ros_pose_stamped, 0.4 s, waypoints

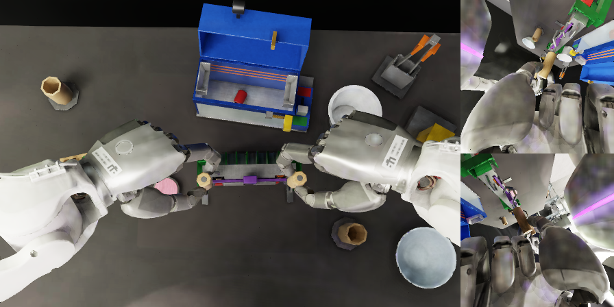R 365 -71 271, -20 54 -82, -88 -47 -9, 14, tips -48 -76 196, -47 -98 196, -29 -70 100, -9 -76 95, 8 -85 85. L 361 52 272, -10 -58 -81, 94 -31 10, 17, tips -43 84 191, -42 109 192, -23 78 97, -4 79 91, 17 85 83. Camera 302 11 866, 16 1 -99, 4 -100 -1
right_pose: {position: {x: 0.3653, y: -0.0711, z: 0.2707}, orientation: {x: -0.824, y: 0.478, z: 0.235, w: 0.193}}
right_gripper: {position: 0.0144}
right_thumb: {thumb_x: -0.0483, thumb_y: -0.0762, thumb_z: 0.1959}
right_index: {index_x: -0.0469, index_y: -0.0975, index_z: 0.1963}
right_middle: {middle_x: -0.0292, middle_y: -0.0704, middle_z: 0.1001}
right_ring: {ring_x: -0.0091, ring_y: -0.0755, ring_z: 0.0951}
right_little: {little_x: 0.0085, little_y: -0.0848, little_z: 0.0846}
left_pose: {position: {x: 0.3615, y: 0.0518, z: 0.2715}, orientation: {x: 0.781, y: 0.544, z: -0.218, w: 0.218}}
left_gripper: {position: 0.0170}
left_thumb: {thumb_x: -0.0433, thumb_y: 0.0838, thumb_z: 0.1915}
left_index: {index_x: -0.0420, index_y: 0.1085, index_z: 0.1918}
left_middle: {middle_x: -0.0234, middle_y: 0.0777, middle_z: 0.0972}
left_ring: {ring_x: -0.0037, ring_y: 0.0788, ring_z: 0.0906}
left_little: {little_x: 0.0165, little_y: 0.0854, little_z: 0.0833}

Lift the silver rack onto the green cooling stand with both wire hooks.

right_pose: {position: {x: 0.3644, y: -0.0711, z: 0.2809}, orientation: {x: -0.823, y: 0.480, z: 0.235, w: 0.193}}
right_gripper: {position: 0.0000}
right_thumb: {thumb_x: -0.0484, thumb_y: -0.0758, thumb_z: 0.1962}
right_index: {index_x: -0.0470, index_y: -0.0978, index_z: 0.1965}
left_pose: {position: {x: 0.3622, y: 0.0531, z: 0.2813}, orientation: {x: 0.779, y: 0.546, z: -0.217, w: 0.218}}
left_gripper: {position: 0.0000}
left_thumb: {thumb_x: -0.0433, thumb_y: 0.0837, thumb_z: 0.1915}
left_ring: {ring_x: -0.0036, ring_y: 0.0787, ring_z: 0.0906}
